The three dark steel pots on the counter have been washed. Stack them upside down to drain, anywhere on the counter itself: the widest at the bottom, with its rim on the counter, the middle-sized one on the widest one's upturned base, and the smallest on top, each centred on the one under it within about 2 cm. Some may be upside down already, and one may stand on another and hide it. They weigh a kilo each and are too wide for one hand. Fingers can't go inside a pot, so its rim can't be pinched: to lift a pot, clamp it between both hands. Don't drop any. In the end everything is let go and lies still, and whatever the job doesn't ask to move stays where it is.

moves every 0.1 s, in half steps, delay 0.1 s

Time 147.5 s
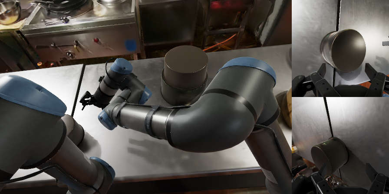C552 R416674368437576485578562489088 L367667347545587519587452511088

R468508497 L491516495505506497500
R468510495502498500500 L491514495505506495500
R468510495 L493516495505506495500
R468510497 L493514495505506495500
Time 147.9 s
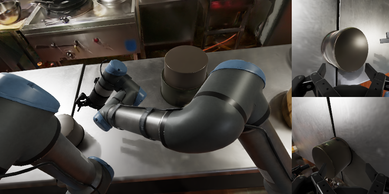C552 R410676368437576485578562490088 L366670346548585520586450506088

R468508497 L493514495507506497500
R468508497 L493514495507506497500
R470510496 L497516495505506497500
R474510496 L500516498503506494500
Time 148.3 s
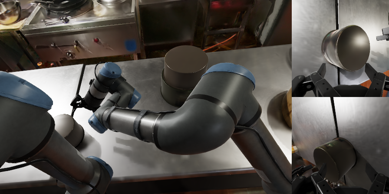C552 R404677367437576486578562491088 L365673345551583521585447501088

R476510497 L504516499503504494500
R478506499502500500500 L504514499503504496500
R480506499 L502512500503504496500
R482506497 L502512500
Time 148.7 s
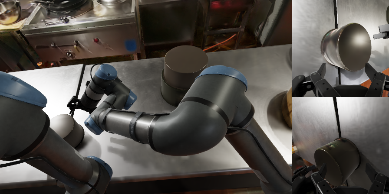C552 R400678367437576486578562491088 L365676344554581521583445498088

R482506497 L504512501503504496500
R484506498500502498500 L502508500
R486504498 L502510500502504498500
R488504498 L500508500
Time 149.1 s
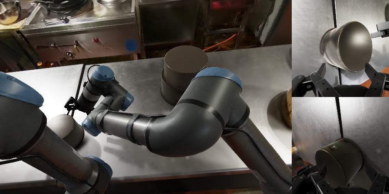C552 R397679366437577487578562491088 L366678344556580520582443495088

R490504499 L502508500502502498500
R492506499 L502504500
R492504499 L502506500502502498500
R492504499 L500506500
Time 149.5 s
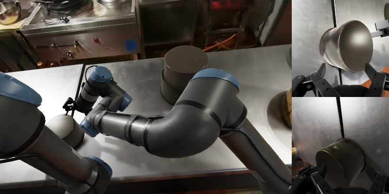C552 R395680366437577487578562491088 L366679344557579520582443494088

R492502499 L500506502500502498500
R494504499
R496504499 L500502502
R496504499 L500502500502502498500
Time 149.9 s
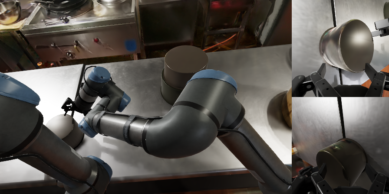C552 R394680366437577487578562491088 L366680344558579520581442493088

R496504499
R494502499 L500502500
R496504499 L500502502
R496502499
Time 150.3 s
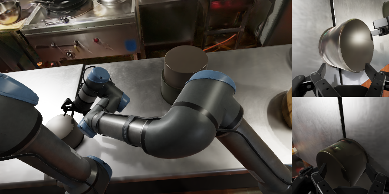C552 R393680366437577487578562491088 L366680344559578520580441492088

R496504499 L502504502
R496502499500502498500 L504504503500502498500
R496504497 L504504503
R496502497 L502504502
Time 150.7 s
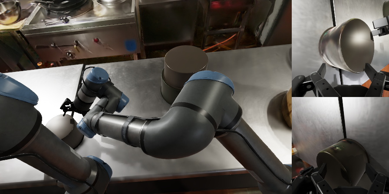C552 R392681366437577488578562490088 L367681344560578520580441492088

R496500499
hold
hold
hold
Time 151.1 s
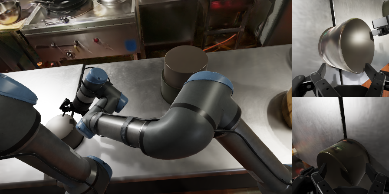C552 R391681366438577488578562490088 L367681344560578520580441491088

hold
R496502497 L506500503
R492504497 L510500503
R488504496 L514500504
R488502496 L512500504
R490500497 L512500504
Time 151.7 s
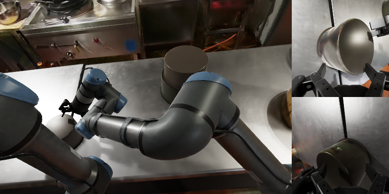C552 R390681366438577488578561490088 L368681345560578520580441491088

R492502497 L510500503
R492502497 L508498503
R494502497 L506498503
R494500499 L506498503
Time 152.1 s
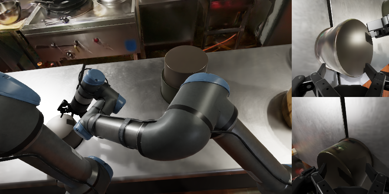C552 R388682365438577488578561490088 L370681345560578520580441491088

R496500499 L506500503
R494500499 L506500501
R496500497 L504500501
R494500497 L504500501
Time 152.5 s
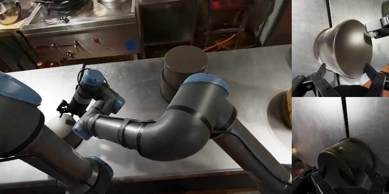C552 R388682365438577488578561490088 L371682346560578520580441491088

R496500497 L504500503
R494500497 L506500503
R496500499 L506498501
R494500499 L504498501
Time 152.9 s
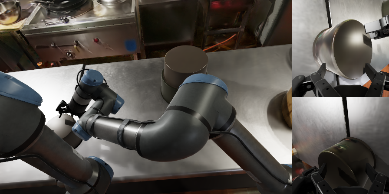C552 R387682364438577488578561490088 L371682346560578520580441491088

L504498501
R496500497 L504500501
R497500495 L504500501
R497498495 L506500501
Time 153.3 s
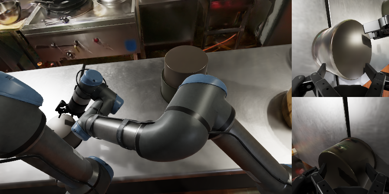C552 R386682365438577488578561490088 L372681346560578520580441491088

R495498495 L506500501
R495498493 L506500501
R495498493 L508500501
R495498493 L508500501
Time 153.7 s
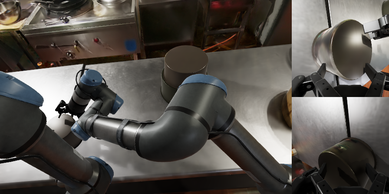C552 R386682365438578488578561490088 L372682346559578520580441491088

R495498493 L508500501
R495498493 L508500499
R495498493 L508500499
R495498493 L508500499
R495498493 L508500499
R495498493 L508500499
R495498493 L508500499
R495498493 L508500499
R495498493 L508500499
R495498493 L508500499
R495498493 L508500499
R495498493 L508500499
R495496493 L508500499
R495496491 L508500499
R495496491 L508500499
R493496491 L508500499
R493492491 L508498499
R493490491 L508496501
R493484491 L510492501
R493480493 L510488501
R495474493 L512484504
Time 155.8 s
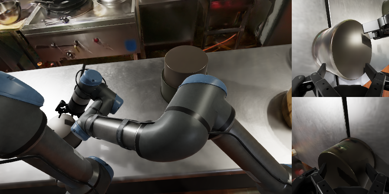C552 R387682365439578488579561489088 L372681346559578520580441491088

R497470495 L512484504
R500468498 L515482506
R502468498 L517482508
R504468499 L519480509
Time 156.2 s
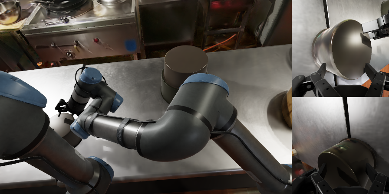C552 R387679365439578488579560489088 L373679347559578520581441491088

R504470499 L519480509
R506470499 L521480509
R506472499 L521482511
R503476496 L517488508
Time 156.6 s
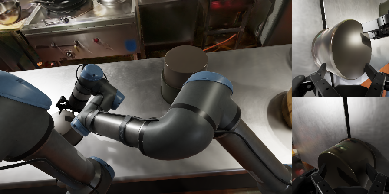C552 R389676366439578488579560489088 L375676348559578520581441491088

R497482493 L512494504
R493486491 L508498501
R493486491 L508498501
R493486491 L508498501
R493486491 L508498501
R493486491 L508498501
R493486491 L508498501
R493486491 L508498501
R493486491 L508498501
R493486491 L508498501
R493486491 L508498501
R493486491 L508498501
R499480494 L514492504
R503476496 L517488507
R508472499 L523484509
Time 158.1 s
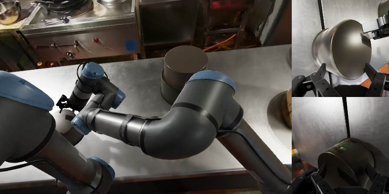C552 R390675367439578488579560489088 L376674349559578520581441491088

R508472499 L521484511
R508472499 L523484511
R508472499 L521484511
R508474501 L523484509
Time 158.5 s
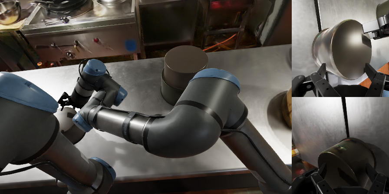C552 R393672368439578488579560489088 L379672350559578520581441491088

R508474499 L523484509
R508474501 L523484509
R508474499 L523484511
R508474499 L523484511
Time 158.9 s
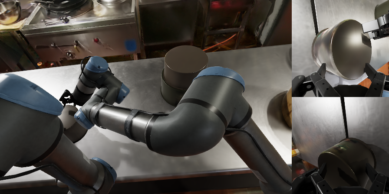C552 R396670370439578488579560489088 L381670351559578520581441491088

R508474499 L523484511
R508474499 L523484509
R508474499 L523484511
R510474499 L523484509
